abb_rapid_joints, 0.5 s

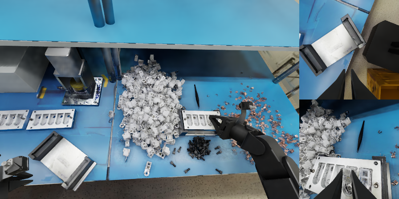R joints -37 34 22 -51 -62 16 37, 621 -366 79, 75 35 -56, 13 -91 -39, 15. L joints 56 -47 -65 88 67 -34 -68, 452 205 133, 11 -32 -94, -94 -34 0, 10. Camera 432 -68 553, 50 -10 -86, -7 -99 8
T_ROB_R: MoveAbsJ [-36.7,34.4,22.2,-51.3,-62.2,16.0,36.7], vmax, fine, tool0;
T_ROB_R: g_MoveTo 14.5;
T_ROB_L: MoveAbsJ [55.9,-47.2,-65.0,88.0,66.6,-33.7,-67.8], vmax, fine, tool0;
T_ROB_L: g_MoveTo 9.5;

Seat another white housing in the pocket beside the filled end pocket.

T_ROB_R: MoveAbsJ [-36.3,34.9,22.0,-52.0,-62.4,15.9,36.7], vmax, fine, tool0;
T_ROB_R: g_MoveTo 29.5;
T_ROB_L: g_MoveTo 9.2;
